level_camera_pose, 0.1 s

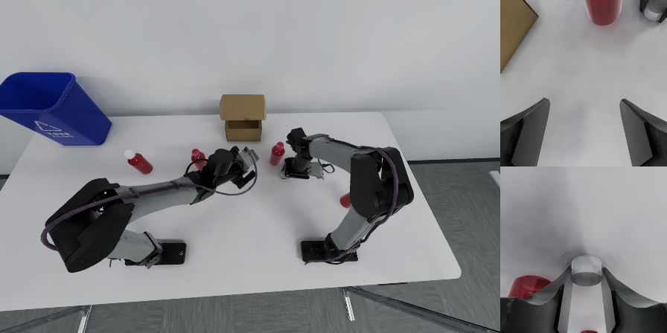R 178 713 316, 0 100 -1, -12 -1 -99, 31. L -5 639 308, 64 51 58, 57 19 -80, 78. Camera 728, 3 90 44, 100 -3 0
R544678329500600499488499401031 L499660327564551558557519420078

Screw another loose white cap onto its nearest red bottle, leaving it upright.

R545676329500600499488499401024 L509656331571527565564513424079
